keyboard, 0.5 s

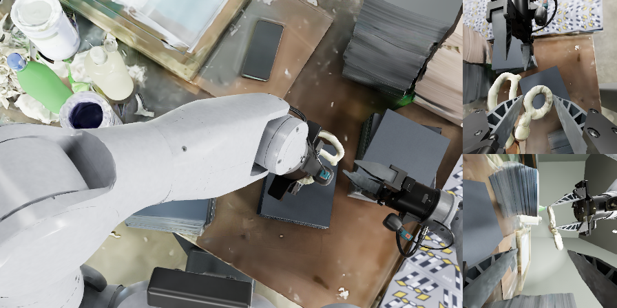R 237 792 165, -87 0 49, 0 -100 0, 82. L 137 764 159, 40 92 1, -48 22 -85, 51. Camera 1010, 0 97 24, 100 0 0

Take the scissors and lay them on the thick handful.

L> r12 k10 j6 x41
